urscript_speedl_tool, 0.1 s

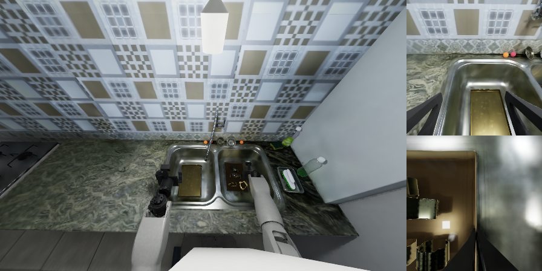R 370 960 418, 1 89 46, 100 1 -4, 2. L -174 612 300, 2 35 94, 100 0 -2, 89. Base. Camera 805, 0 74 67, 100 0 0

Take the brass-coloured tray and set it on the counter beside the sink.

speedl(in_tool([-0.033, 0.005, -0.020, -0.02, -0.06, -0.05]), a=5) # right
rq_move(255) # right
speedl(in_tool([0.000, 0.000, 0.000, 0.00, 0.00, 0.00]), a=5) # left
rq_move(10) # left
set_base([0.000, 0.000, 0.00])
